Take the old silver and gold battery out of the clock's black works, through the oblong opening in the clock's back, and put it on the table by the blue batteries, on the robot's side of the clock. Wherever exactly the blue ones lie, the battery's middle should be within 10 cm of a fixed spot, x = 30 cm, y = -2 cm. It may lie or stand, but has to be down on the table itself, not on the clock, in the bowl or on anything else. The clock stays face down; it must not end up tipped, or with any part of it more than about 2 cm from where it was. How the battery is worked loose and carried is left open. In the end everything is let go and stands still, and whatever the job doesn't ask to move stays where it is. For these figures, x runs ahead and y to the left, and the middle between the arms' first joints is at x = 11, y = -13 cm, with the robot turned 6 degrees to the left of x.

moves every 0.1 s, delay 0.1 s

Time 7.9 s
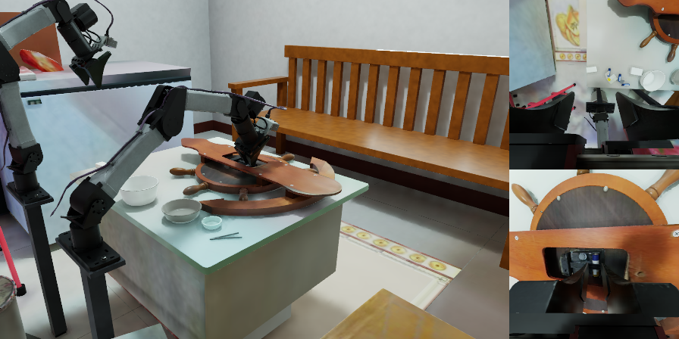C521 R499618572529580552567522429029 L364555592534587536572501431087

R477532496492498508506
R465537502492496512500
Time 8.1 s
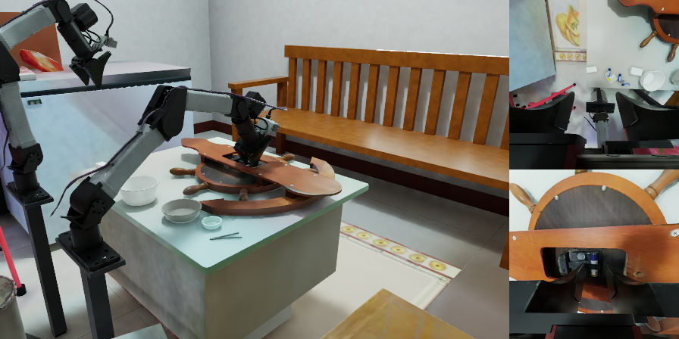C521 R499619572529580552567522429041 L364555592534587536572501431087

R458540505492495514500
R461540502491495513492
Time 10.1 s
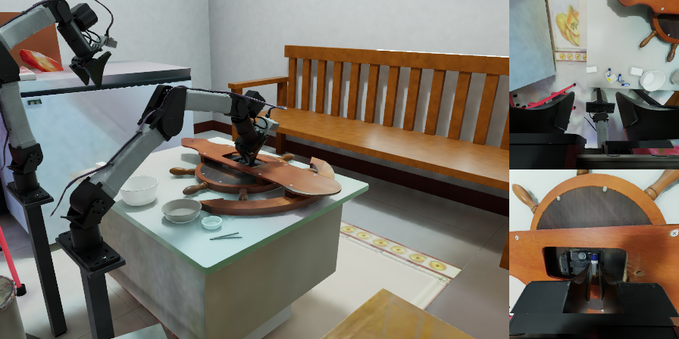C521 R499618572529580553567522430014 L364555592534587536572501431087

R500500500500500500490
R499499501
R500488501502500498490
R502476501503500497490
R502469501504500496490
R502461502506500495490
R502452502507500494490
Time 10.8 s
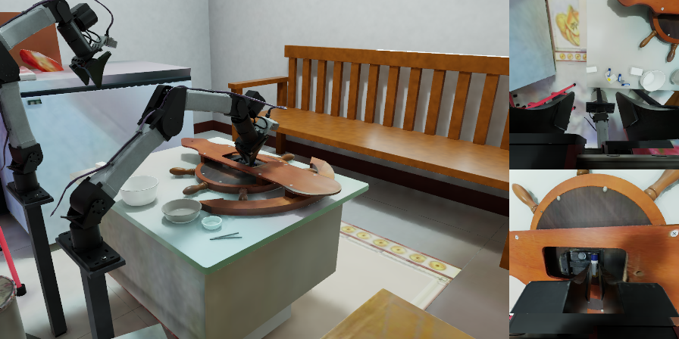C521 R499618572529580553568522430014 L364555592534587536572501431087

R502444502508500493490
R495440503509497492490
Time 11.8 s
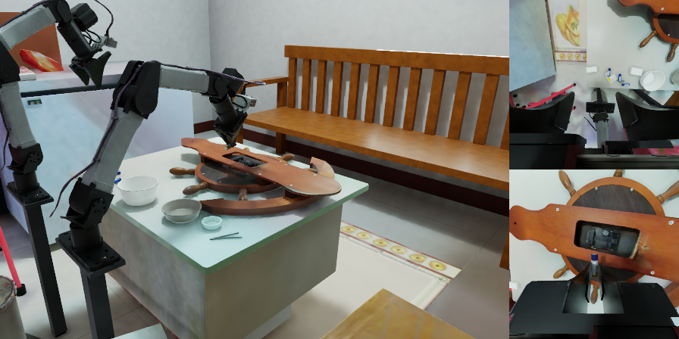C521 R481599568524576561582518445014 L364555592534587536572501431087

R456481498503482495490
R456483497502482495490
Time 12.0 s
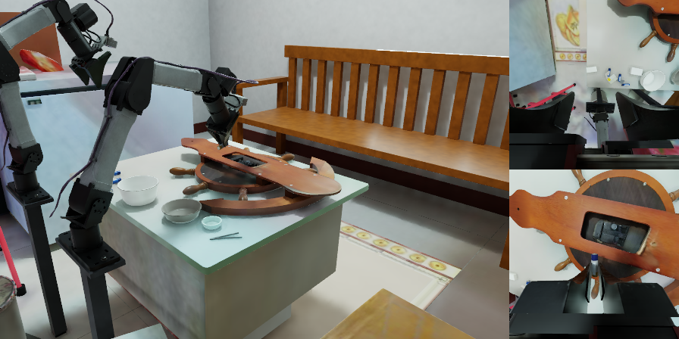C521 R473598566519576562587516454014 L364555592534587536572501431087

R456484496502482496490
R455486494502482496490
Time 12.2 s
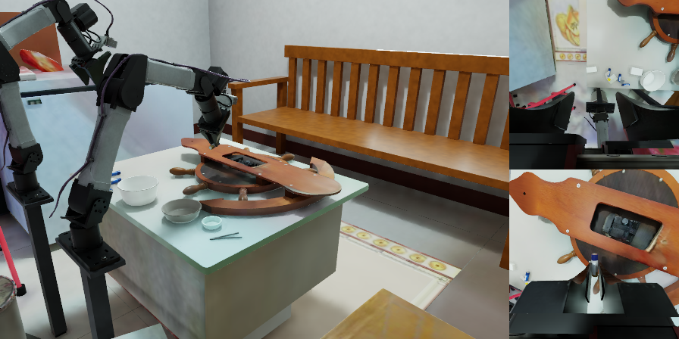C521 R467598565516577562590515459014 L364555592534587536572501431087

R454489493501482496490
R453490492501482496490
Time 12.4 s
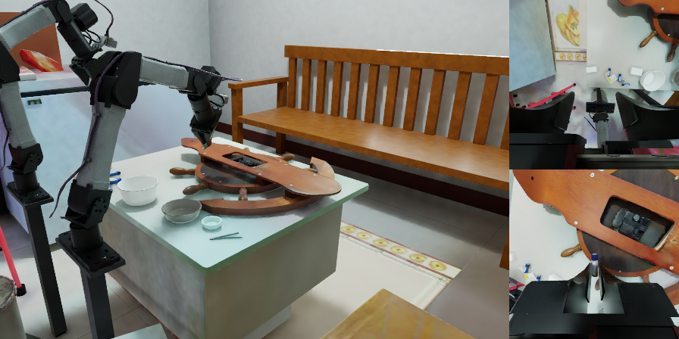C521 R461598564511577562593513467014 L364555592534587536572501431087

R453491492501482496490
R453492491501482497490
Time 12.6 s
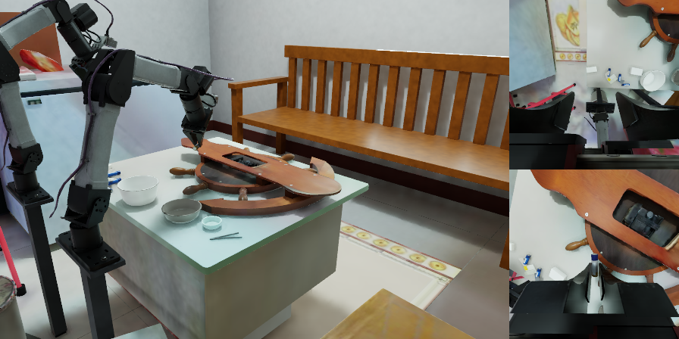C521 R453598562507578562596512474014 L364555592534587536572501431087

R453493492501482497490
R453493492501482497490
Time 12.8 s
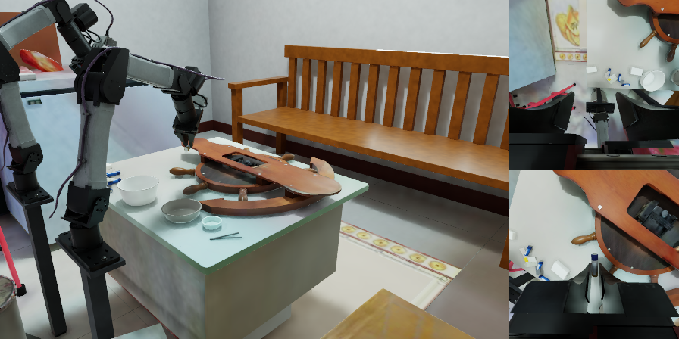C521 R446598561503579562598510483014 L364555592534587536572501431087

R453495491501482497490
R453496490501482497490
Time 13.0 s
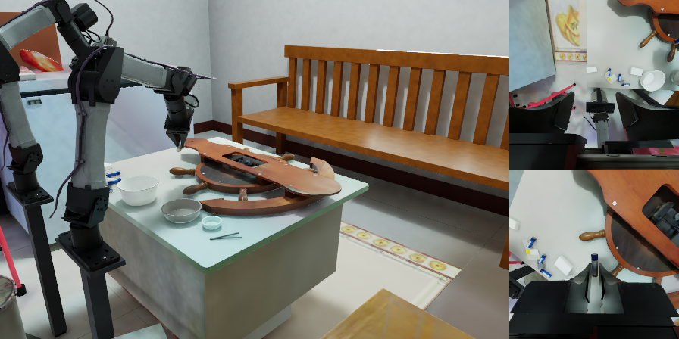C521 R439598560499579561599508491014 L364555592534587536572501431087

R453497489501483498490
R454497489501483498490
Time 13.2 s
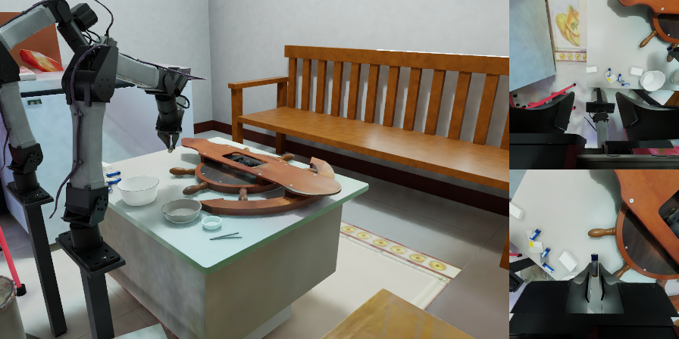C521 R432599558495580560600507500014 L364555592534587536572501431087

R454498488500483497490
R454499487499483497490
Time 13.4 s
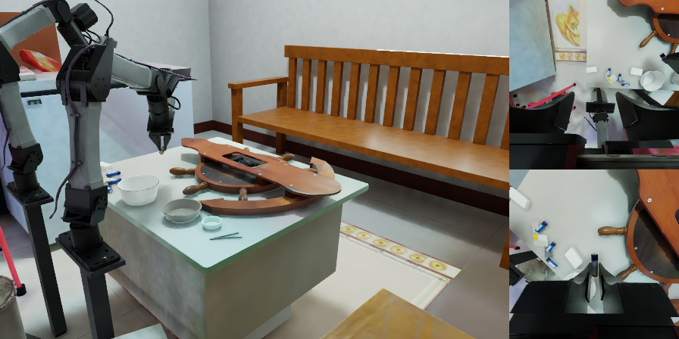C521 R425599556490580559599506508014 L364555592534587536572501431087

R457500486499484497490
R457502485499484496490
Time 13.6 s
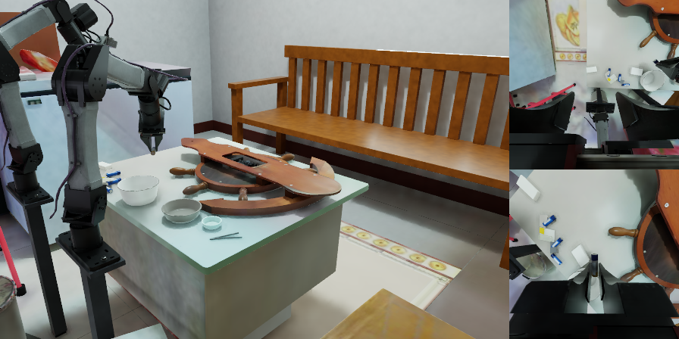C521 R417600555486581557598504517014 L364555592534587536572501431087

R457503485499485496490
R460503487499486496490
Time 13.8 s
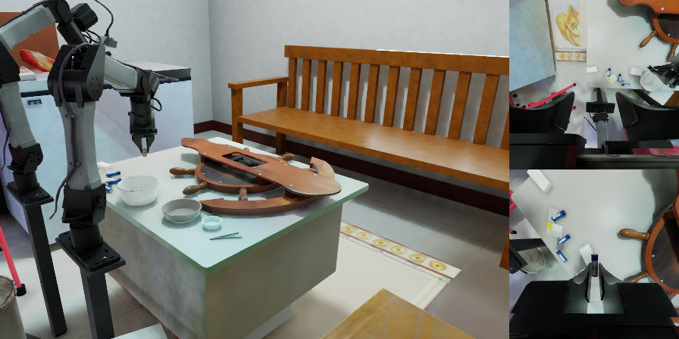C521 R410601554482582555597504526014 L364555592534587536572501431087

R463508489500486496490
R466513490501487495490
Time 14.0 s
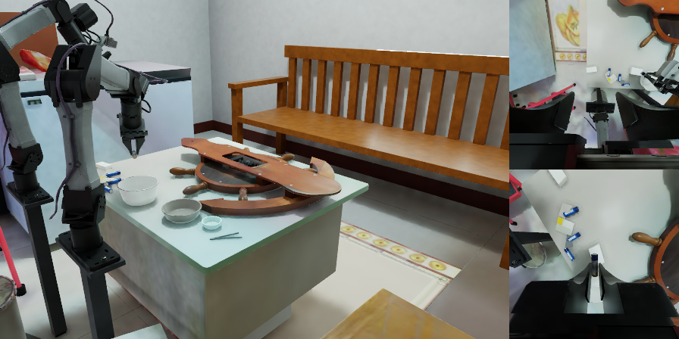C521 R403602552478582552594503534014 L364555592534587536572501431087

R467516491502487496490
R476522495502490496490
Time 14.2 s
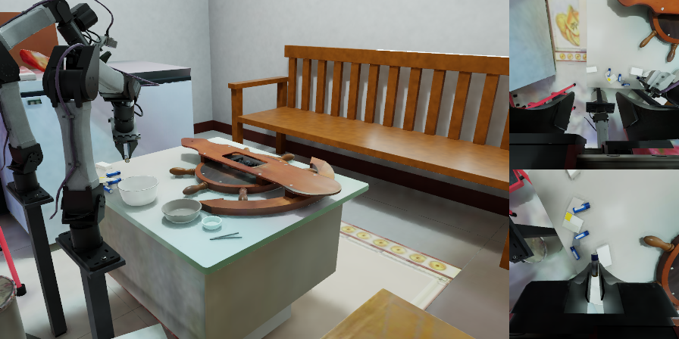C521 R396606550475584549591503541014 L364555592534587536572501431087

R486528498502494497490
R493535499500496497490
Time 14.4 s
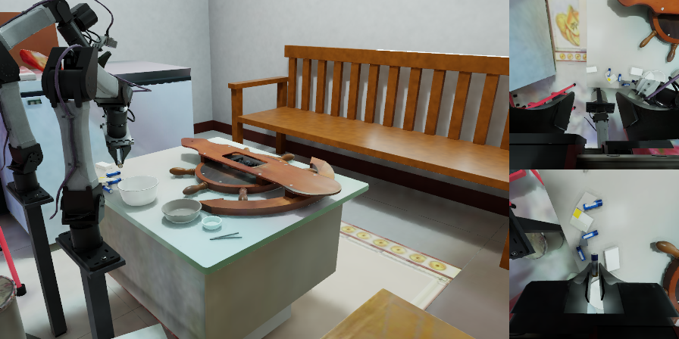C521 R392610548473584547588502547014 L364555592534587536572501431087

R496531500500498497490
R499533501
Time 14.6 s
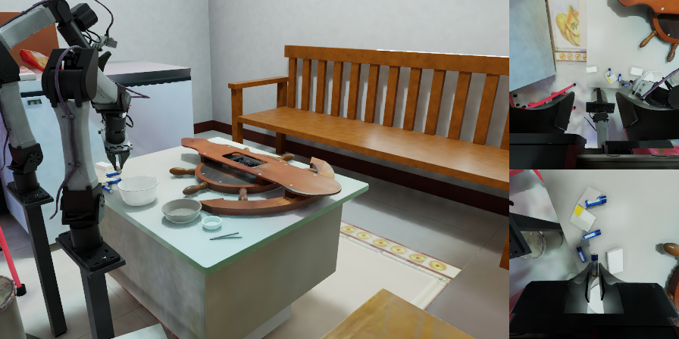C521 R391614547473585546588502548014 L364555592534587536572501431087

R502532501
R504529501
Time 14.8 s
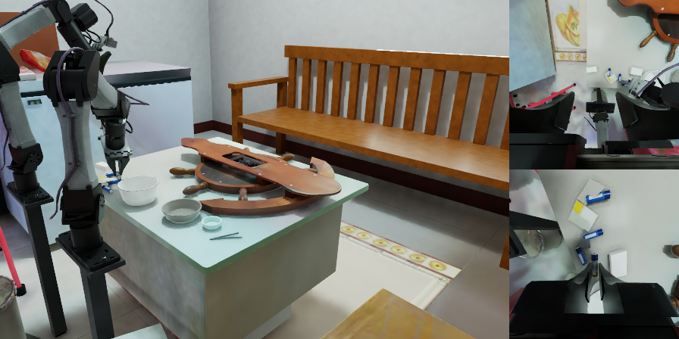C521 R390619547473585545587502549014 L364555592534587536572501431087

R504526502501500499490
R504522503
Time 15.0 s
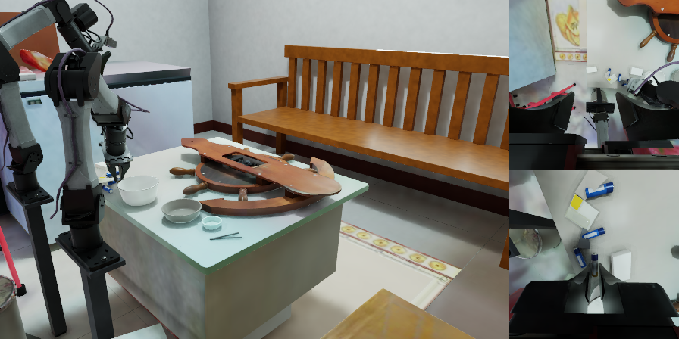C521 R390623546473585545587502549014 L364555592534587536572501431087

R504520502
R504518500
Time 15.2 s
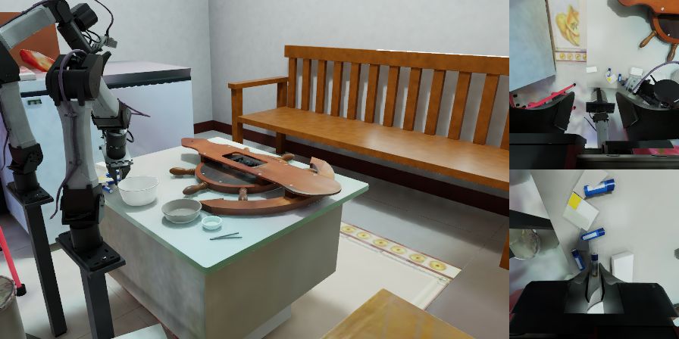C521 R390626546473585545587501549014 L364555592534587536572501431087

R505517500
R505513500
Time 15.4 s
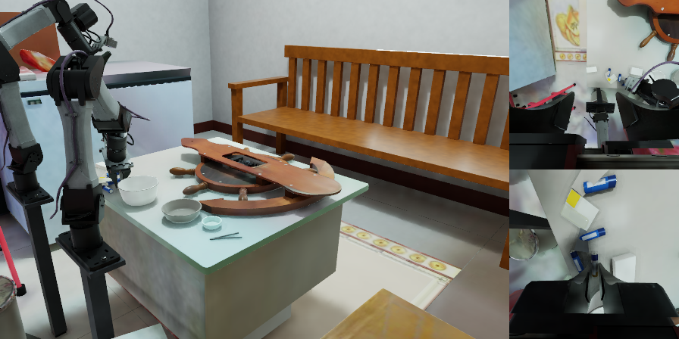C521 R390628547473585546587501550014 L364555592534587536572501431087

R503506501501502500490
R502500500
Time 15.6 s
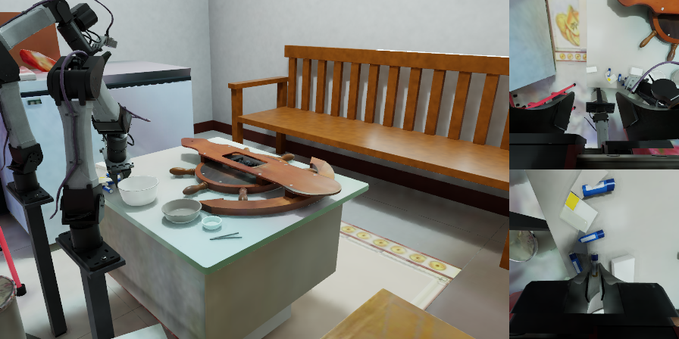C521 R390628548473584547587500550014 L364555592534587536572501431087

R502500499
R502500499
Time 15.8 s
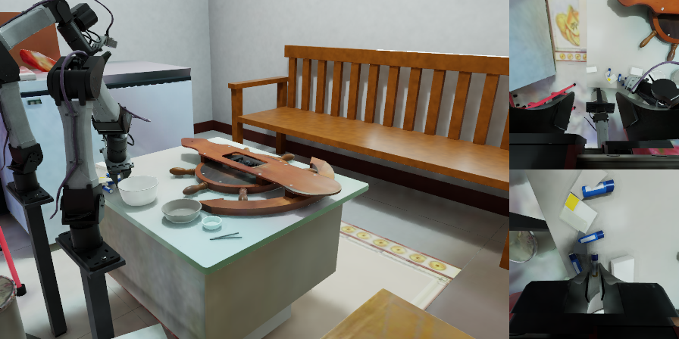C521 R390628548473584548587500550014 L364555592534587536572501431087

R502501499
R502501499
R502500499
R502500499
R502500499
R502501499
R502501499
R502500499
R502500499
R502501499
R502500499
R501504496498501500514
R500507493496500500500
R500507493496500500509
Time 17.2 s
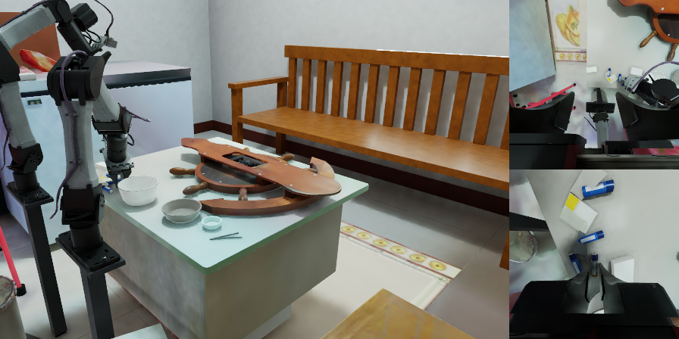C521 R390628548473584548587500550020 L364555592534587536572501431087

R500507493496500499500
R500491500500500500500
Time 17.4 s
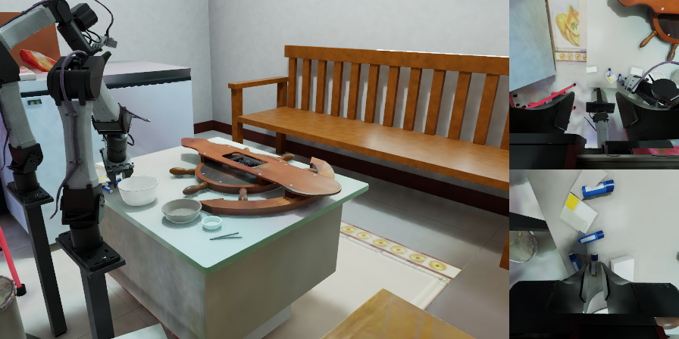C521 R390628548473584548587500550025 L364555592534587536572501431087

R501475507504500500500
R502459506503500500500
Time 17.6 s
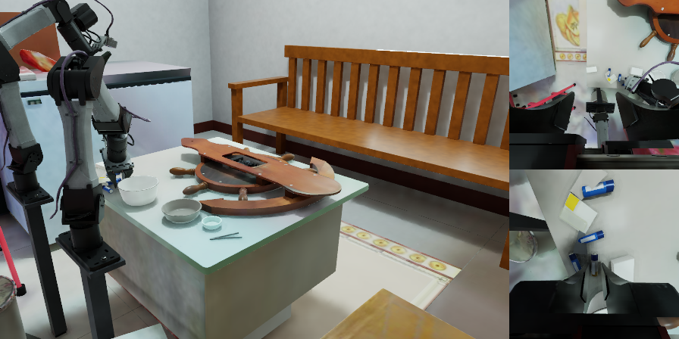C521 R390628548473584548587500550024 L364555592534587536572501431087

R501445504503500500500
R501436499
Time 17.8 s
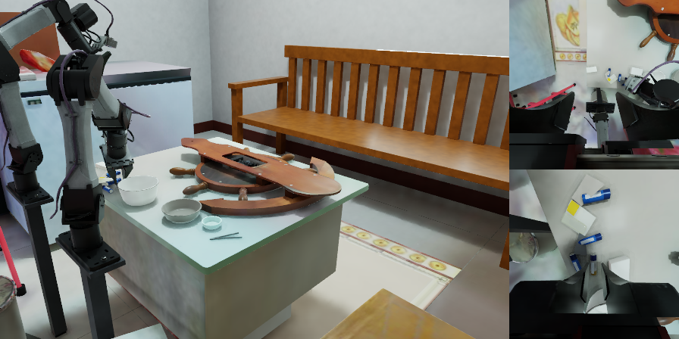C521 R390622550473582550587499550024 L364555592534587536572501431087

R501437492
R501453486496500500500
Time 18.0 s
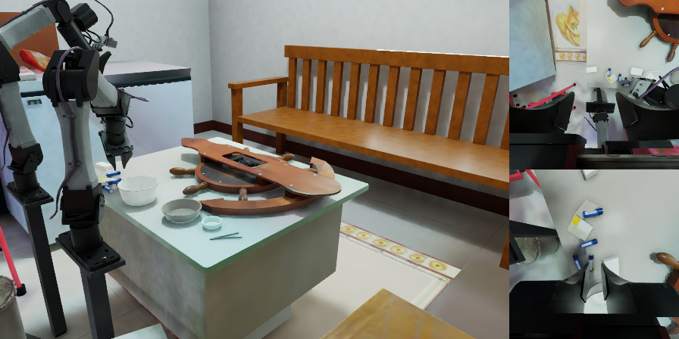C521 R390611552472580553587497550024 L364555592534587536572501431087

R501467484495500500500
R501488482493500500500
